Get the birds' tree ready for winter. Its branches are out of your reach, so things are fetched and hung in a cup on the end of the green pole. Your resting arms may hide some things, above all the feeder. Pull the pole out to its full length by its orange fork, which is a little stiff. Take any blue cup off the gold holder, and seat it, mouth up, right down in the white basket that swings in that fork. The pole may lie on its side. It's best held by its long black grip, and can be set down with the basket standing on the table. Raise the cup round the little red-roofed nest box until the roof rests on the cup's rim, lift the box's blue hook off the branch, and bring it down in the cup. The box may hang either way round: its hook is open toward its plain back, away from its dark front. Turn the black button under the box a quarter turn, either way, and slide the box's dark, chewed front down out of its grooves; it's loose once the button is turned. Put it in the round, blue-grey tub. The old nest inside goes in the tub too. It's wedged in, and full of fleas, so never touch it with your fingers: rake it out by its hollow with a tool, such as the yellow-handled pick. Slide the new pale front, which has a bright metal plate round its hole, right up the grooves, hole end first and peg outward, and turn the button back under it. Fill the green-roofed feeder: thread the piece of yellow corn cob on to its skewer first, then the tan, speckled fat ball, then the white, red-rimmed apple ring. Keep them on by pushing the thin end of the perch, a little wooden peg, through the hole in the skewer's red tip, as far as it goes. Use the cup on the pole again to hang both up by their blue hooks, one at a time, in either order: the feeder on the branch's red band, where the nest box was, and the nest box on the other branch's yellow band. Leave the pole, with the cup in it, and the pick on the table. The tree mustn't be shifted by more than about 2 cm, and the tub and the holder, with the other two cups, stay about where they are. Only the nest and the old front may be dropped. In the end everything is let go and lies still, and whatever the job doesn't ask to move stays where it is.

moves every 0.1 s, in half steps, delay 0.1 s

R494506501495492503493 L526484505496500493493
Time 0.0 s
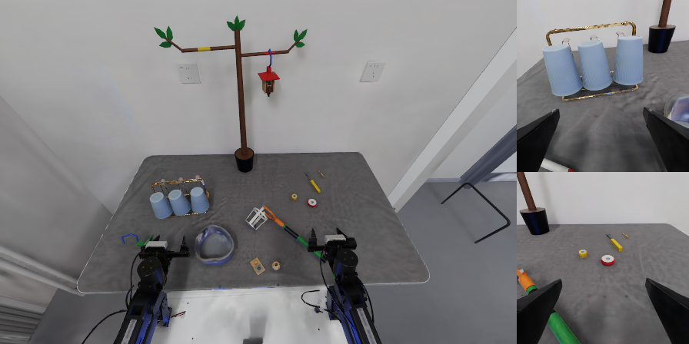C547 R568686342498524597600500502094 L416689338493526596599509505094

R489510505491486504493 L549468508495498485493
R480510504487478507500 L556444510497492478500
R484500503495482503500 L531446510502488481500
R484498503495482503493 L533456511500488480493
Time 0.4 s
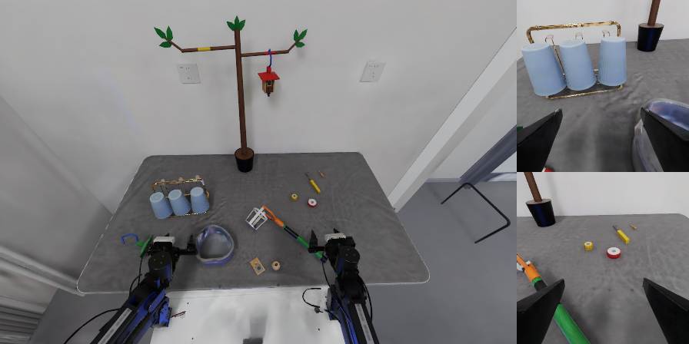C547 R567689343491531595600504508088 L425685338498533595600503502088

R483502506491480504493 L548458512497490478493
R481504506489478506495 L562452513496492474495
R485500505495484503500 L539460510500492480500
R485500505495484503492 L541474509498492480492
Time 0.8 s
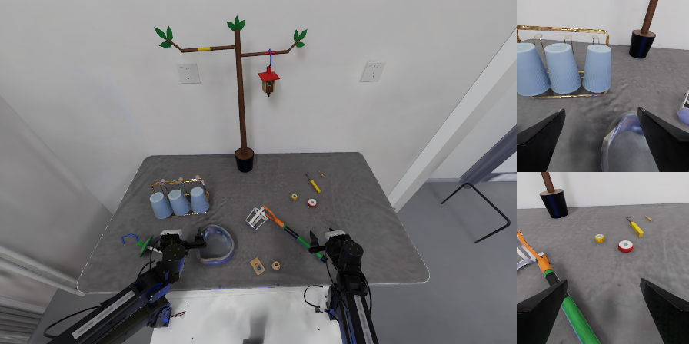C547 R564691343480537591598508519081 L435679340499536593600491504082

R485502505493482504493 L556480510495492477492
R483504506491478506500 L570476513494492473495
R485500505495482503500 L545478511495492479500
R485500505495482503492 L545486511495492479492
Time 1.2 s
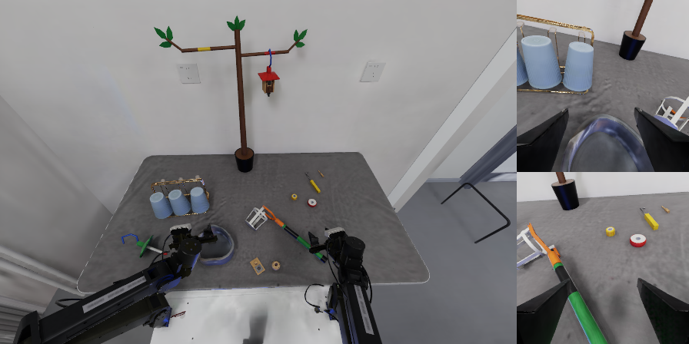C547 R562692344469542585595513528075 L446676342502541591598479507074

R485502505493480504492 L558492512493492477492
R483504506491478506495 L572492513492492473495
R487500505495484503500 L547490510496492480500
R486502503495484503493 L547494510496492480492
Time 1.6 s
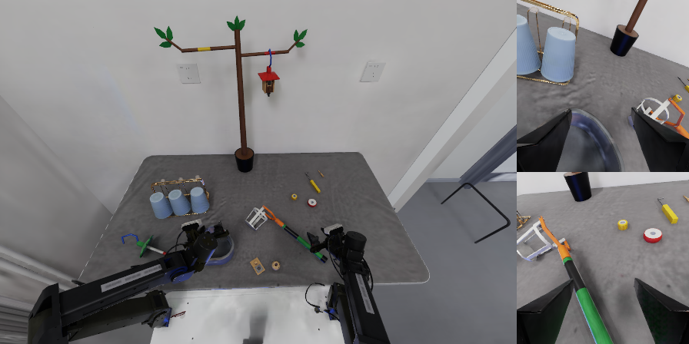C547 R559694344459546579591519537068 L458676344505545589594467511067

R487506505491480504493 L558498514495492479493
R482510504487478507500 L573498515492494475500
R486506501493484506500 L552494511496494480500
R486506501493484506494 L554496511495496479493
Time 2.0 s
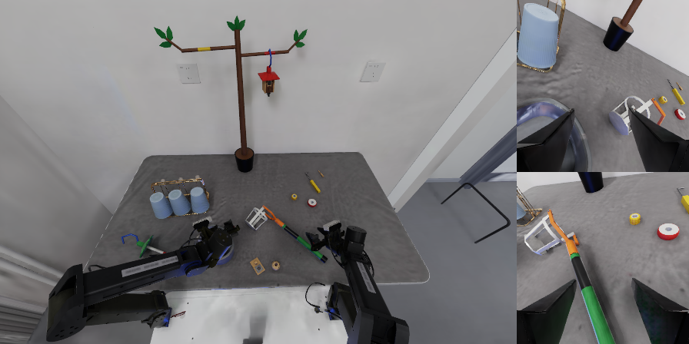C547 R557695345450550571586524544061 L468677346508549587589456516061

R486508501489480506494 L564502513493494477493
R482510502487476507500 L579506515492496473500
R485506499491482504500 L556502510496496480500
R485506499491484506494 L556504510496496480494
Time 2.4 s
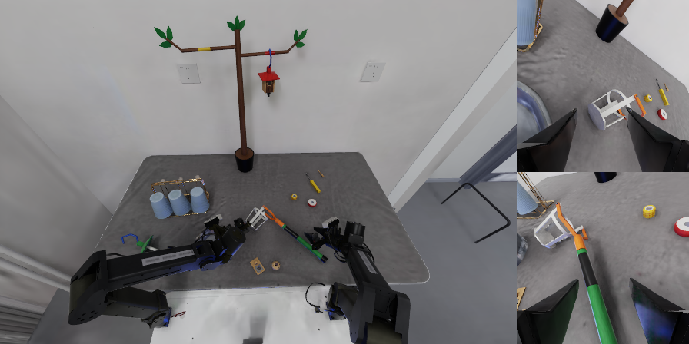C547 R555697346441553562581530551056 L480679348513551585582446520055

R484508500489482506495 L564508513493496477494
R482512500488478509500 L577514514490496474500
R485506499491482506500 L554508511494496481500
R485506497491482506495 L553514509496496482500
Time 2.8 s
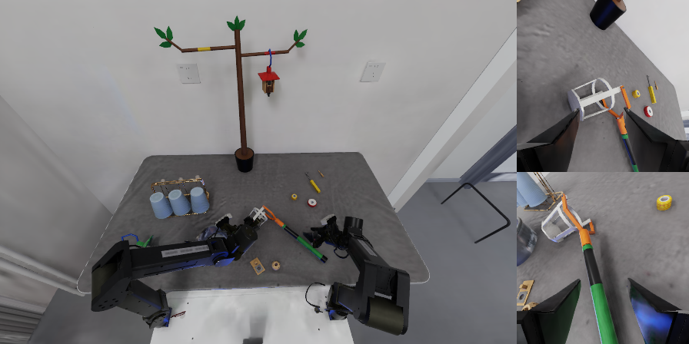C547 R553699347434555552574536556052 L491682350518553583573437525049

R481508498490480508495 L562520513494496481500
R479512498486478509500 L574528512493496477500
R485506497492484508500 L551518509494496483500
R485504497492484508500 L549524510494496483500
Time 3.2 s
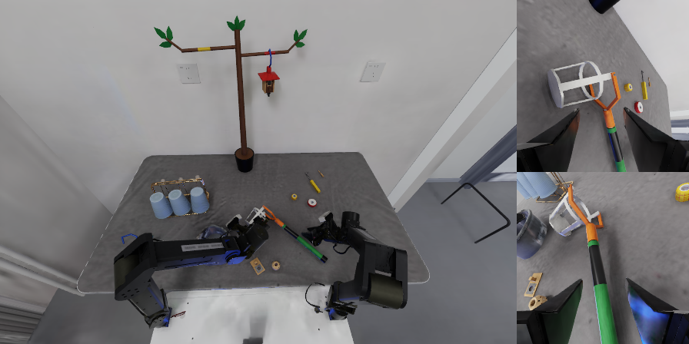C547 R551701347428556541568541561047 L500686351522554581566430528049

R483506498488480509500 L556534512494496481500
R481508498486478509500 L562544511494498481500
R484508493490484508500 L545530509495498485500
R484504493492486508500 L539522508497498486500
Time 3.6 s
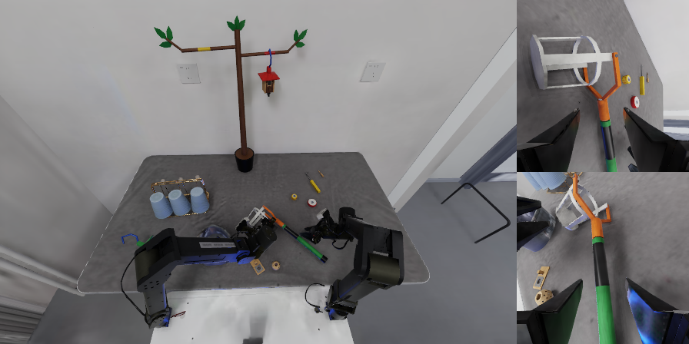C547 R549703348423557528559548565047 L511693353527555579557425533049

R487502497492488508500 L537522508497498488500
R487502497492488508500 L534526507498498490500
R489502494492490508500 L528520506498498492500
R489500494493492508500 L524516505499498494500
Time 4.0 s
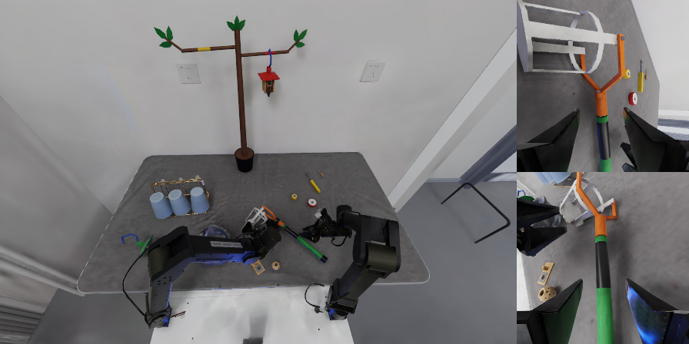C547 R548704348420556521554551567047 L516698354531555578551421535049

R490500494495494505500 L519514504
R491498496495494505500 L517512502499498496500
R493500495493494506500 L515512503
R493500495493496506500 L515512505499500496500
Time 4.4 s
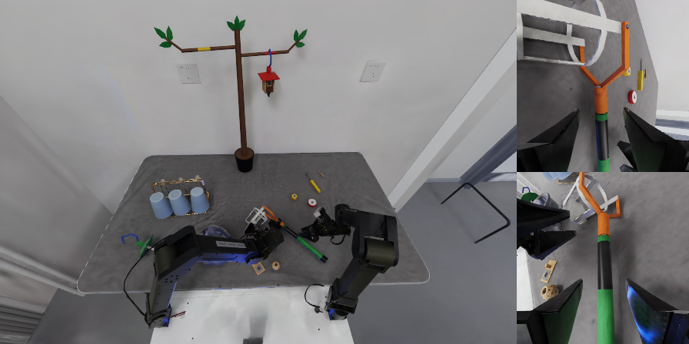C547 R547704348419556517551553568047 L519700355532554578548420536049

R493500495493496508500 L515514505497500497500
R493498495495496507500 L511510504
R495498495497498505500 L505506505
R495496495 L503504503
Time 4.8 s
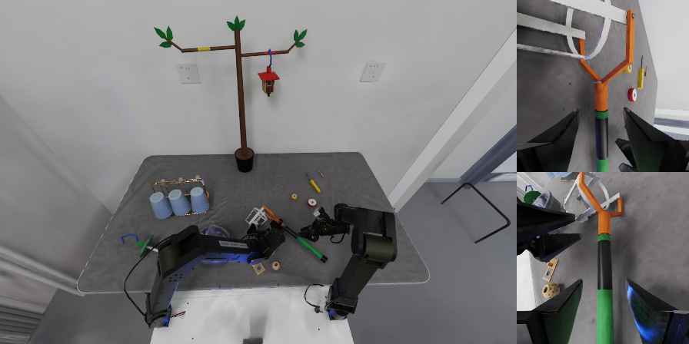C547 R547705348418555514549555568047 L521702355533554577546419537049

R495498495 L503504503
R495498495 L501504504
R497500497 L501504504
L500504502
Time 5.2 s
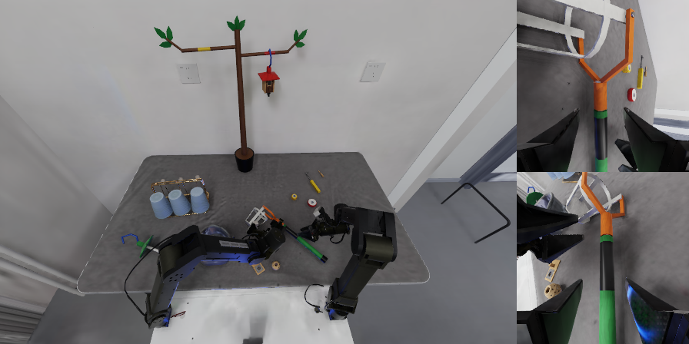C547 R546704348417554514548556568047 L522702355534554577546419537049

hold
hold
hold
hold
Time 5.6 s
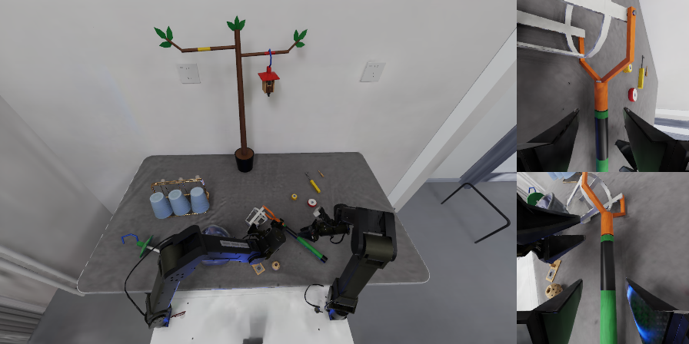C547 R546704348417554513548556567047 L522702355533555577546420537049

R482514504500500500495 L505510515502500500494
R465526510502500498495 L512518528502500498494
R472522512 L511514520
R479520517 L513510520
R481522514 L516508519501504496500
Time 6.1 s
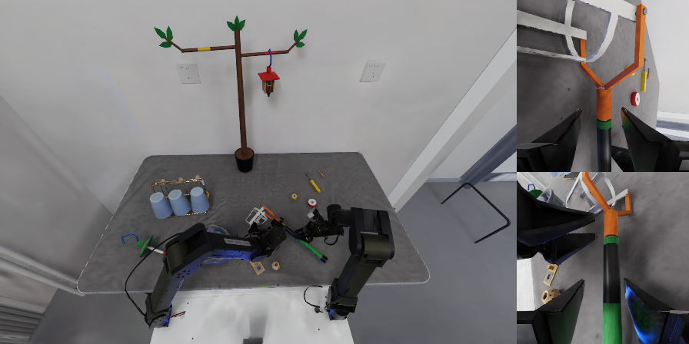C547 R541708348417554512547557568043 L522705359532554578546419538044

R478522513503502495500 L516514517501504496500
R487518513503504495500 L513510512
R496510511503504495460 L513506512502504498495
R502506508502502498460 L513506512502504498495
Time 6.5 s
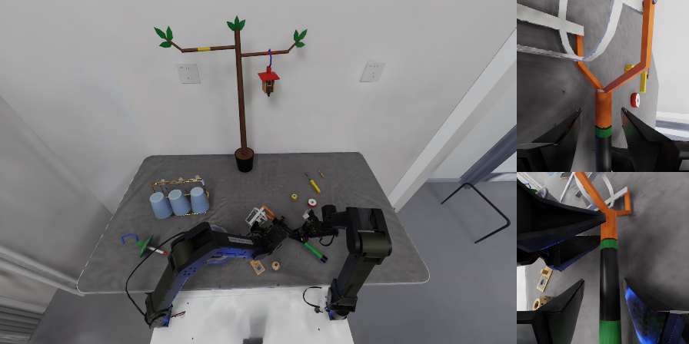C547 R537711349417554513548556568037 L525707361534553578545418537043

R503504505502502498470 L510508510
R501500504502500498480 L510508510
R501500504502502498480 L512506510
R503500503502502498480 L512506510500504498500
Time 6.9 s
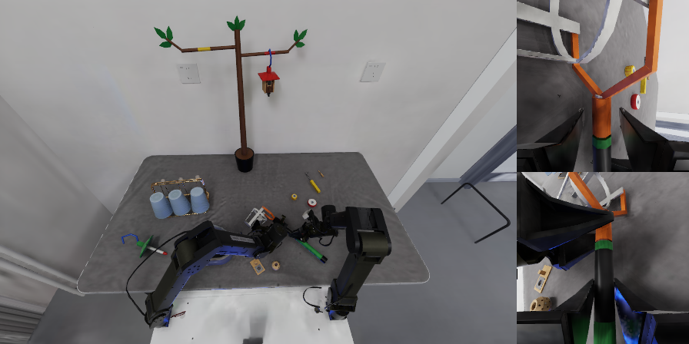C547 R537711350418555514548555568020 L526709364534553578544418536040

R503500503 L509504504500504498460
R503502503 L506502501500504498460
R501502504 L506500499502504498473
L506500499502504498481
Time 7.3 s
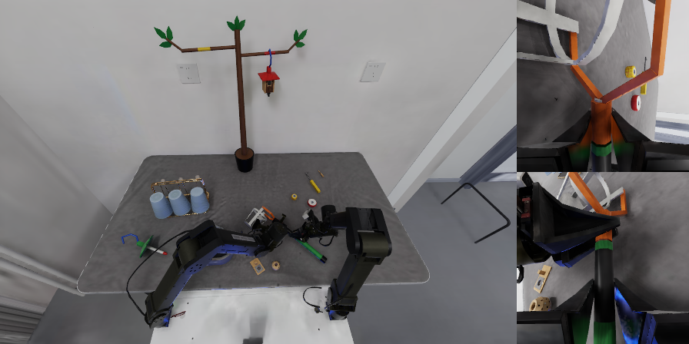C547 R537711350418555514548555568020 L526710365534553578544418536019

L504500499500502498481
L504500499500502498481
hold
hold
hold
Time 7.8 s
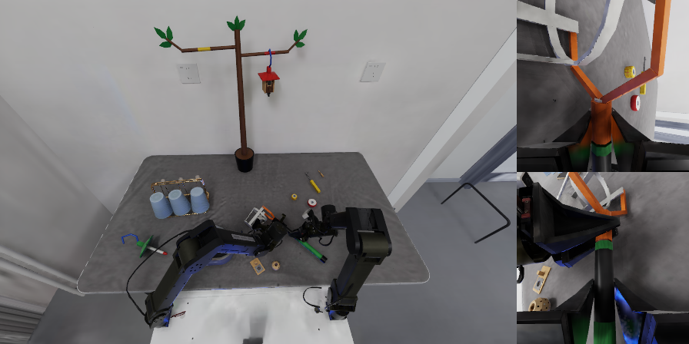C547 R537711350418555514549555568020 L526710365535552578544418536019

hold
R502482500 L502482498
R503464497 L500466500
R507464492 L484462512
R508474490 L467466526
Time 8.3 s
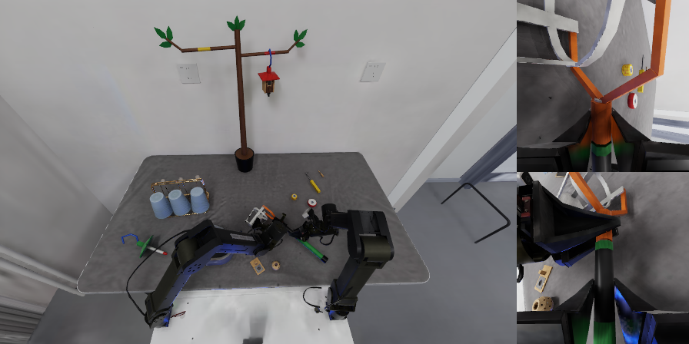C547 R537709349419557514550554568020 L527707365537552577543417536019

R513488487 L456478534
R515496486 L437482551503492503490
R519500486 L422484564506486507490
R519500484 L415484570506482507490
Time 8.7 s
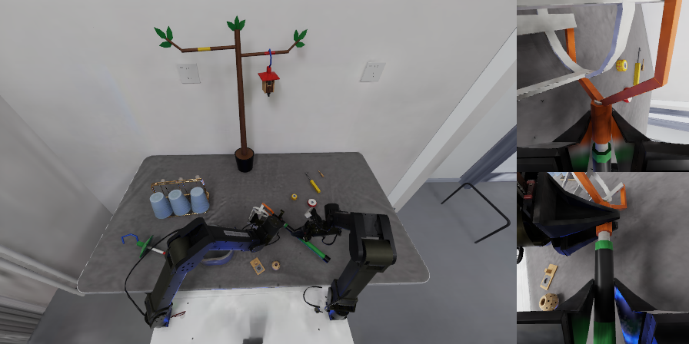C547 R539707348418556515549553569020 L525704367544553572544417534019

R518500482 L418486565506482507490
R515500482 L427486557506482507490
R513500483 L433488551508482508490
R507498486 L443488541508484508490
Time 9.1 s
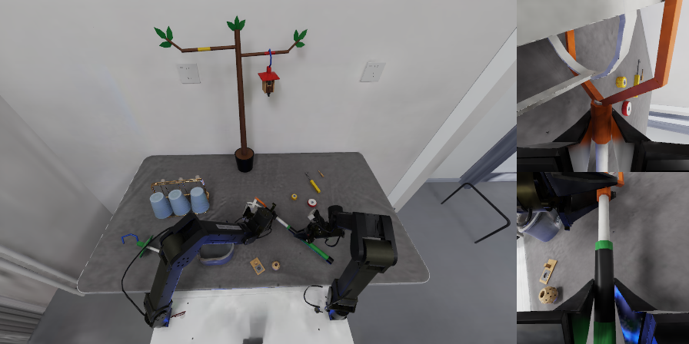C547 R542707347419556515549552570020 L518703373544554572544417535019

R504498489495500503490 L445488541508484508490
R502498489495500503490 L447488540506484509490
R502496491495502503490 L447490540506484509490
R500496492495502503490 L447490538506484509490
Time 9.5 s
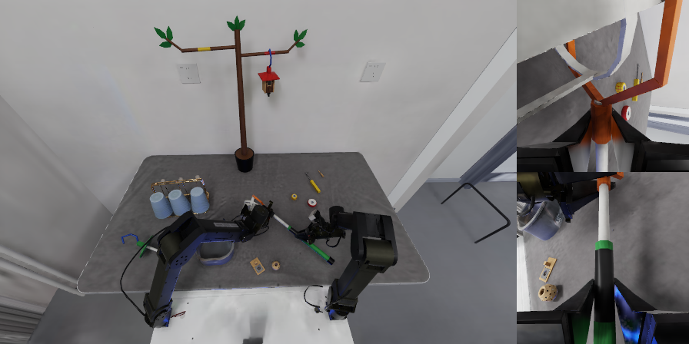C547 R543707346419556515549552570020 L515703376544553572544417535019

R500496492495502503490 L447488538506482507490
R500498492495500503490 L447490538506482507490
R498498492 L447490538508482508490
R497496495 L450488535508482508490
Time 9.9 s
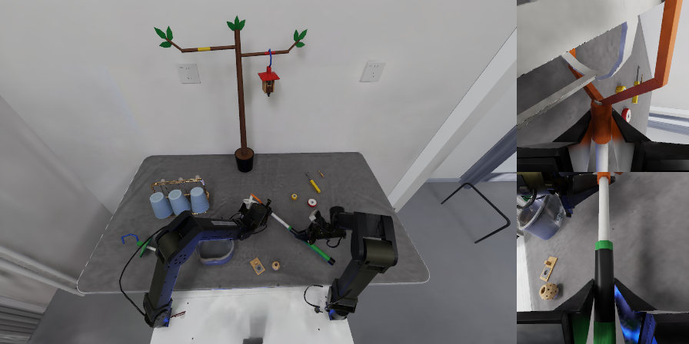C547 R543707346419556515549553570020 L513702377544554572544417535019

R497496497 L454488535508482508490
R497496497 L456488532508482508490
R496496499 L456488532508482508490
R496496499 L456488532510482508490
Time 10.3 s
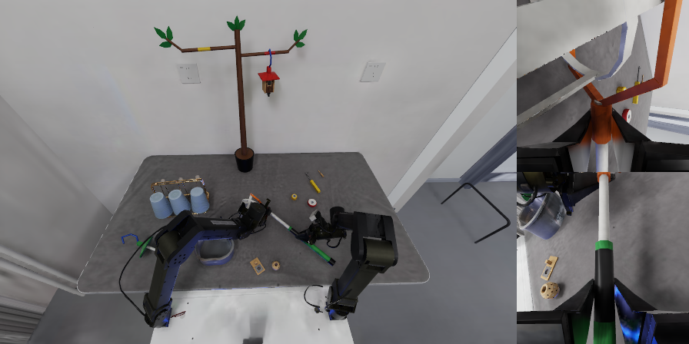C547 R543707346419556514549553569020 L513703377544554571544417536019

R496496499 L458488532510482508490
L461490529508482508490
L468492523508484507490
L473494518505486505490
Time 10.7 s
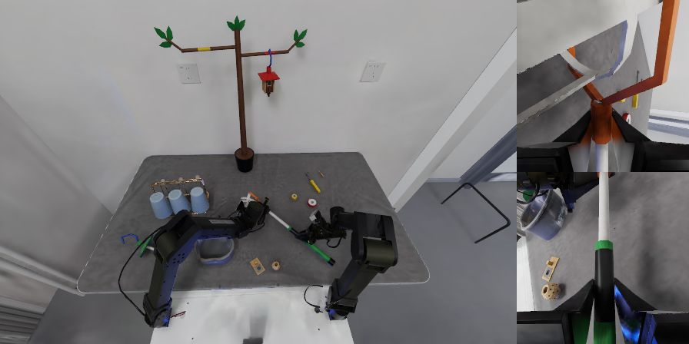C547 R543707345418556514548554569020 L510702379542554573544417535019

L481496514505488503490
L488498509503492503490
L495498505
hold
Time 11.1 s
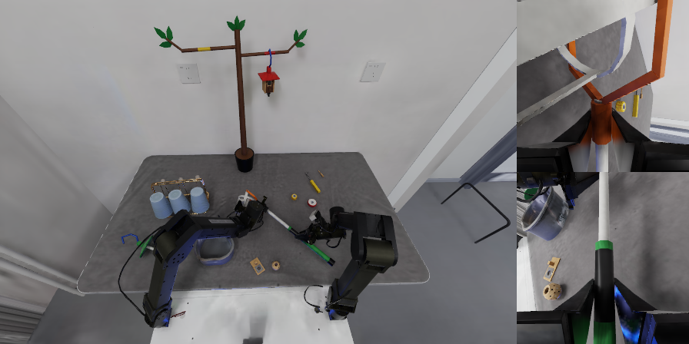C547 R543707345418555514548554569020 L508701381537553577544418535019

hold
hold
hold
hold
L502502500500500498527
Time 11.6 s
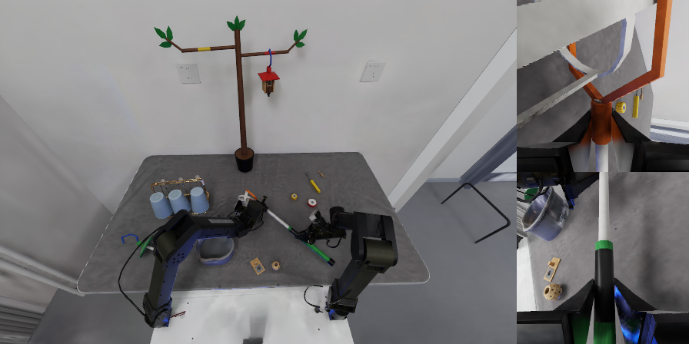C547 R542707345418555514548555569020 L507701382536553577544418535019

L502502500500500498527
L507502494500504498522
R502500508 L532504477495514497505
R501500506 L532506477495516497500
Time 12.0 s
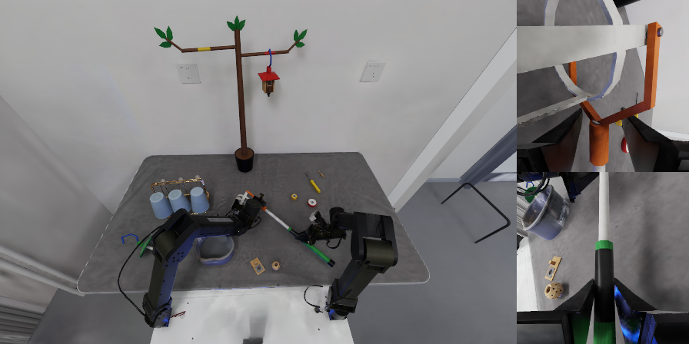C547 R542707344418555513548555568020 L503700385530551580543417537044

R501498506 L528506479495514497500
R499496506 L521504485495512497500
R499496506 L501488467498506498500
R499496506 L483472449
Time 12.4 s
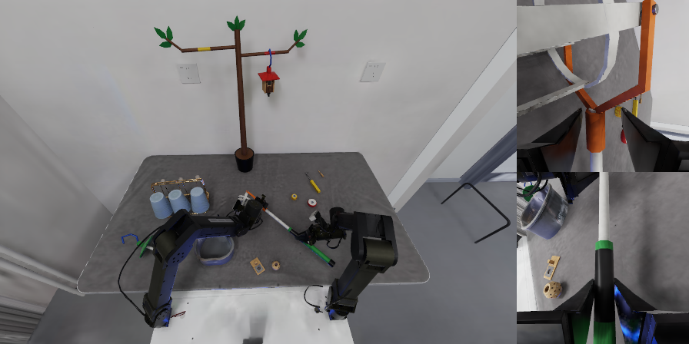C547 R543707345418556513549555568020 L506700382535552578543417536044

R499496504 L485474458
L472468473499498504500
L453464473495496513500
L454462477497496513500
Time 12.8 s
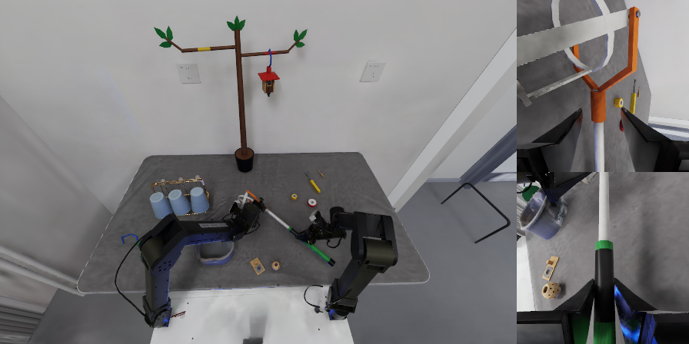C547 R543707345418556514549554568020 L503694375536553577545418536044

R501458504506500499490 L437456491493496524510
R504420509511500494490 L414454500488496537510
R509432514520500489490 L405450506489496541513
R515472513521500485490 L413462503490496539508
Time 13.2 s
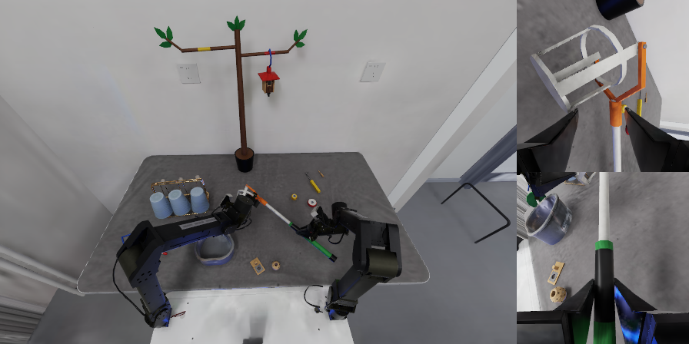C547 R543698347419556518549548572020 L491684374526560575555427539054

R517500511519500484490 L426486498489498533505
R518502518524500480490 L426486498491498533507
R519500522528500479490 L423478503491498535507
R517500523527500482490 L431478503492496530500
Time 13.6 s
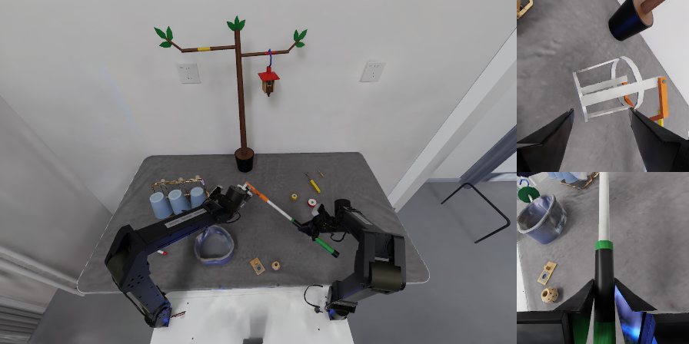C547 R545695349422558524552537577020 L480680375514568572567440544062

R519500522527500482490 L429482501492496530507
R522500526528500479490 L422484501491496533506
R520500524526500480490 L431484503494498530500
R520498526528502479490 L429484503494498530505
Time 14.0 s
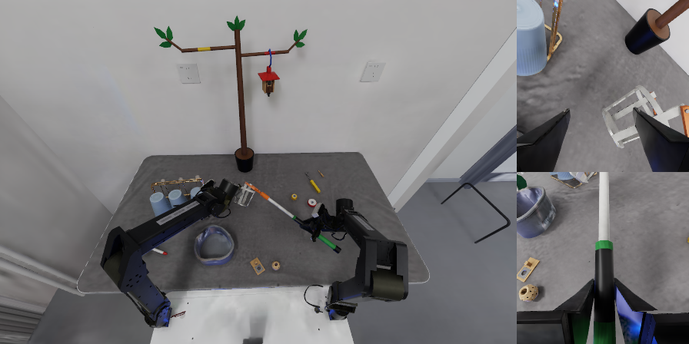C547 R548694353428560534553517583020 L466676376498573568577458548071

R522498528532502479490 L423484503493498532505
R520496526528502479490 L433486502494496528500
R521496530528502479490 L429492501492496530500
R523494532532502479490 L423498503491496535500
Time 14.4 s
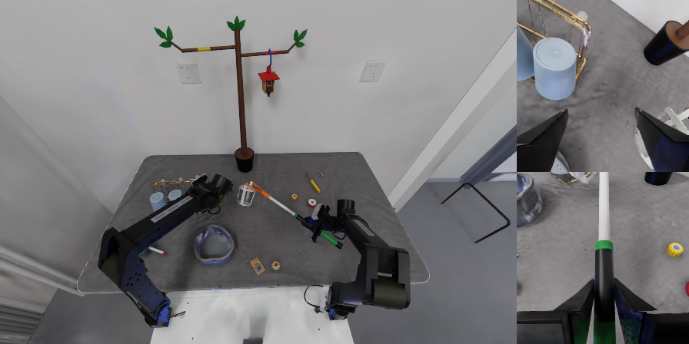C547 R550694356433560543554500584020 L453674377484574565582474550075

R522496528528502479490 L435500502492498530500
R523492530530502479490 L433510502494496530500
R524492534532502479490 L429518503492496530500
R523492532530502479490 L433522502492498528500
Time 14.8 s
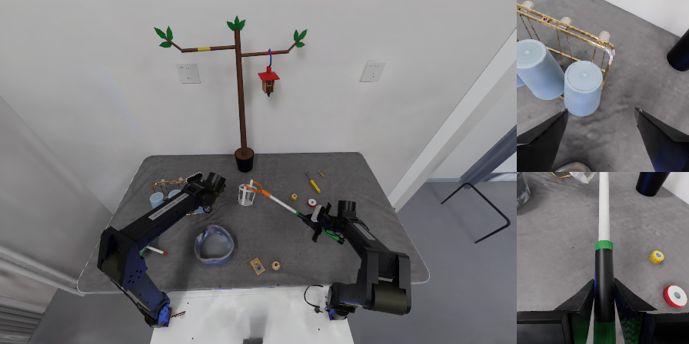C547 R552693359437559551552482584020 L442675378470573561585491552075

R526490535536504478490 L460512503496498517500
R529488539542504475490 L486502501500500508500
R532484544545504472490 L496498499
R533478548547504471490 L498498498
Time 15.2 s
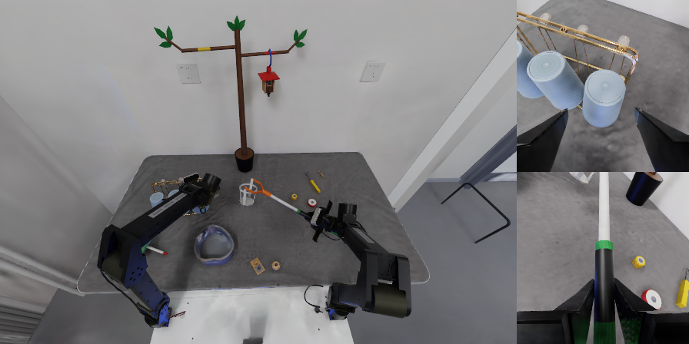C547 R554693363442554561548462579020 L435678379463572559585501553075

R533482548549504471490 L497498497
R535486546549506471490 L495498497
R529514537536506478490 L498498498
R522532528523508485490 L498498498
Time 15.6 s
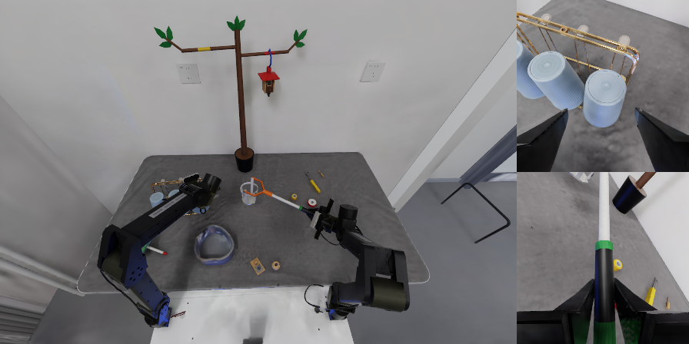C547 R557693368447545572540439568020 L435678378462572559585502553075

R519538520516508490490
R517526521514508491490
R517514521516508490490
R516508519514508491490
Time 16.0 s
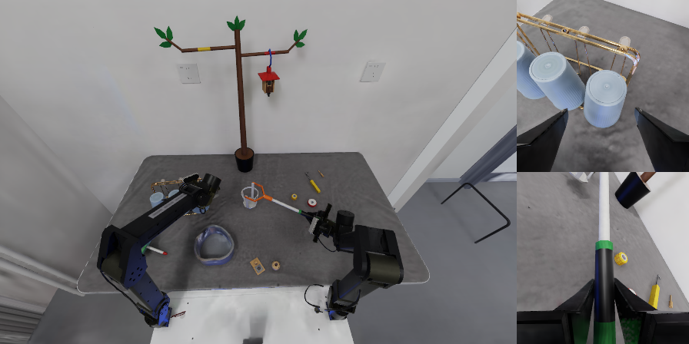C547 R558702369448544573538435566020 L435677378462571559585502553075

R516508515511508494490
R514504515511508494490
R514498515509508494490
R514498515509508494490
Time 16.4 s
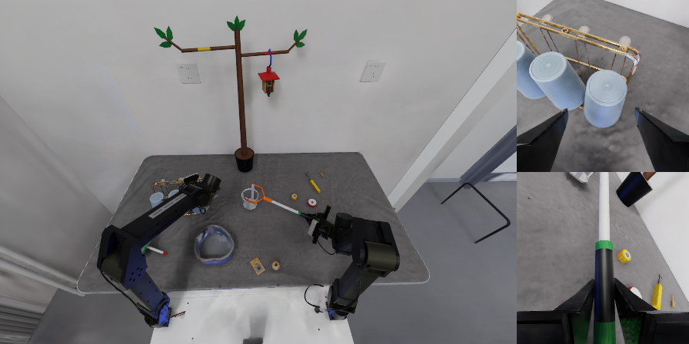C547 R558706369448543574538434565020 L435677378462571559585502553075

R516502515509508494490
R513504513509508494490
R513502513509508494490
R513496513509508494490
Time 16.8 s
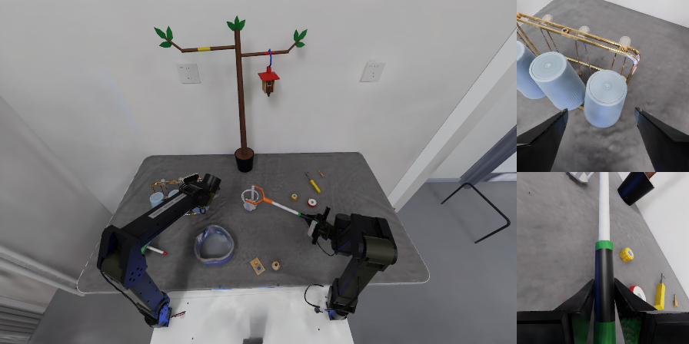C547 R558708369448542574538434564020 L435678378462571559585502553075

R513496512507508494490
R512494510505508495490
R512494510505508495490
R512494510505508495490
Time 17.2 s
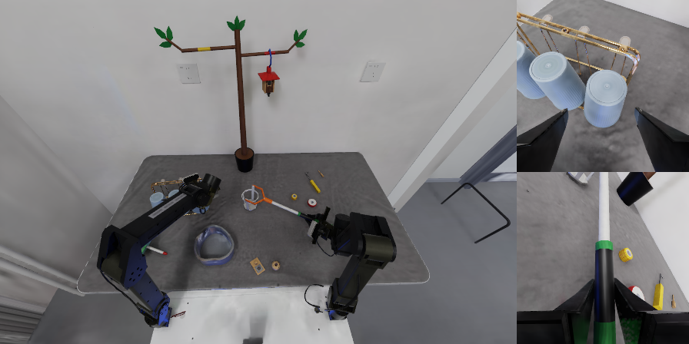C547 R559708370448542575538433564020 L435678378462571559585502553075

R514494509505508495490
R512494508505506495490
R506494507503504497490
R503496503
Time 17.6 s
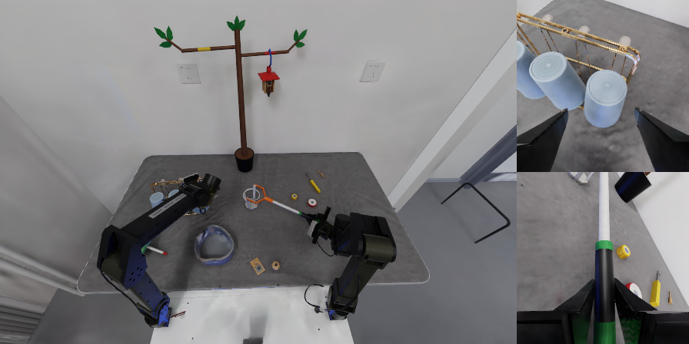C547 R560708371451542576538431562020 L435678378462571559585502553075

R502498502
hold
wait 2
L495512513
L488524527
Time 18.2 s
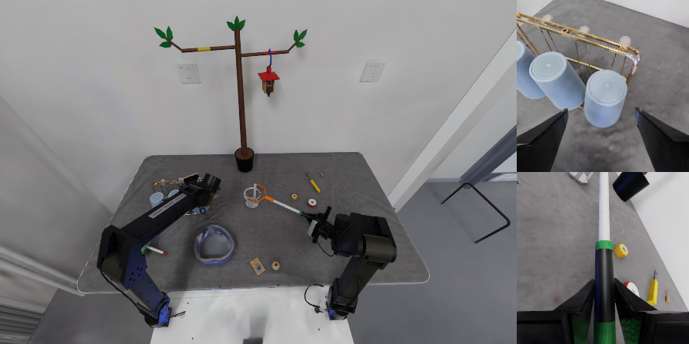C547 R560708371452542577538431561020 L435678378462571559585502553075

L489532533
L492530530
L497524525
L500516516
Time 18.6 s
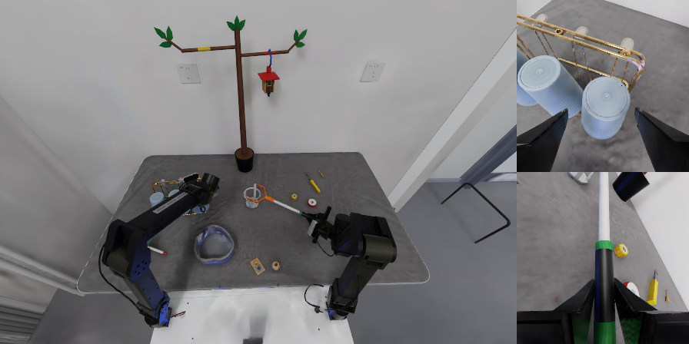C547 R560708371452542577538431561020 L432682383461571559585502553075

L501516512
L501516512
L501518514
L501518514
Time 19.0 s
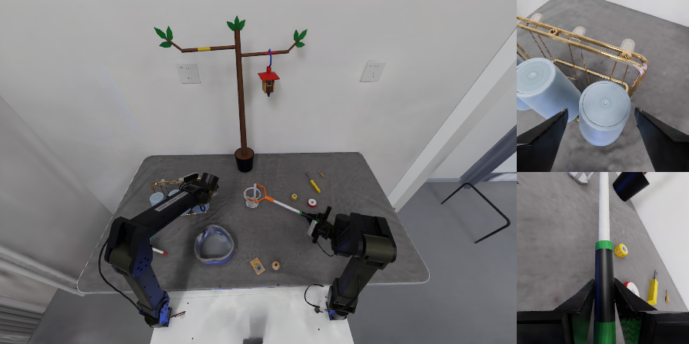C547 R560708371452542577538431561020 L431684385461571559585502553075

L501516514
L499516515
L502512510
L506508507500500498460
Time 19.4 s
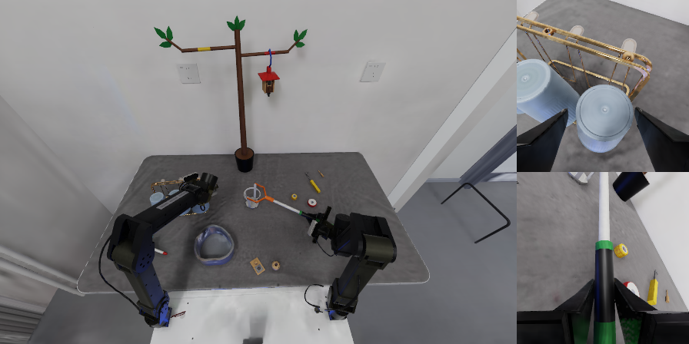C547 R560708371452542577538431561020 L430686387461571559585502553075

L507506503498500498460
L505506503498500498460
L502504502500502498460
L502504502500502498460
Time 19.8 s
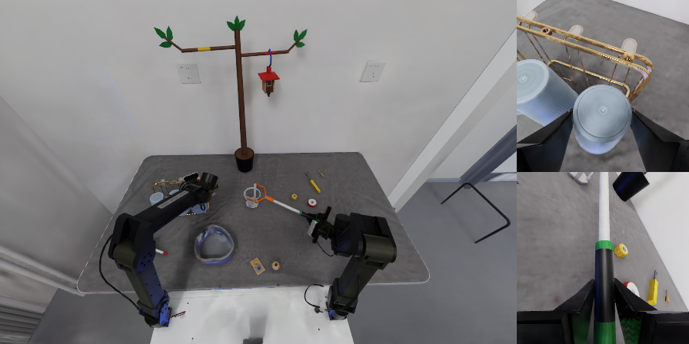C547 R560708371452542577538431561020 L430686388461571559585502553061

L504504501500502498460
L504504501
L504504501
L502504500
L502504500
L502504500
L502504500
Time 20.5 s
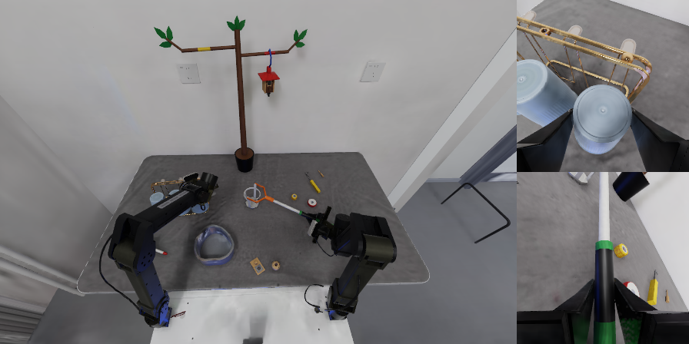C547 R560708371452542577538431561020 L430686388461571559585502553061

hold
hold
hold
R500500500500500500531 L501474496
R500500500500500500531 L501448496
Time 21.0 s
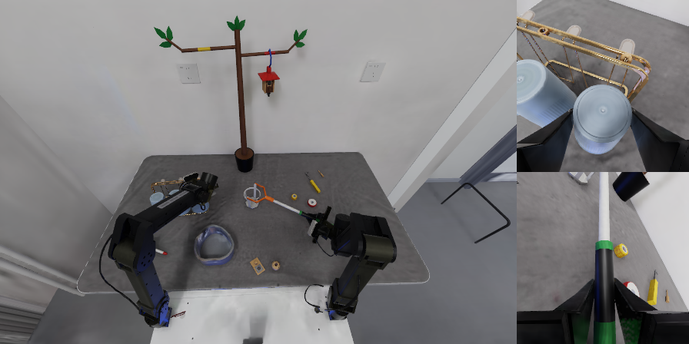C547 R560708371452542577538431561022 L431686388462571559585501553061

R514490479500500500525 L498422492
R526488451496500501506 L495404495504496501490
R522496452492500502500 L495424495504496501490
R503494467483502508500 L494428493
